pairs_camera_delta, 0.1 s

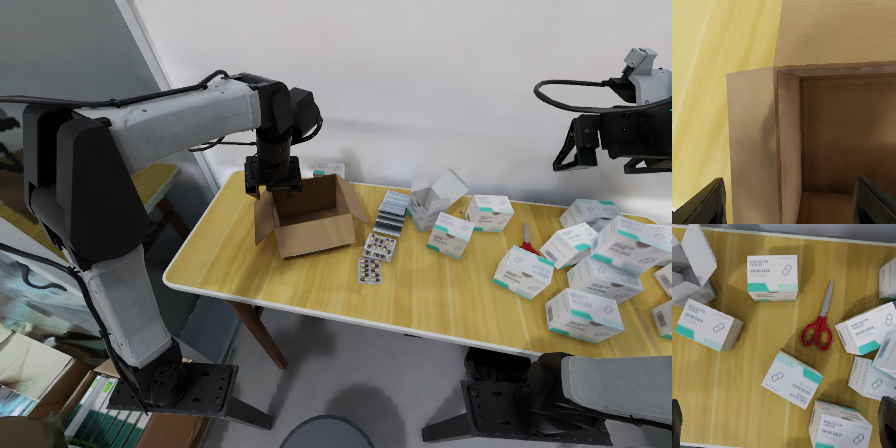R 384 -88 403, 6 23 97, 100 6 -7, 98. L -139 -68 607, -21 42 88, 96 -6 26, 63. Camera 570, -3 -64 -76

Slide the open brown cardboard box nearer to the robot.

L: position x=-3 y=+4 z=+0 rotation rx=-1.2 ry=-1.2 rz=+0.6 grip=-1
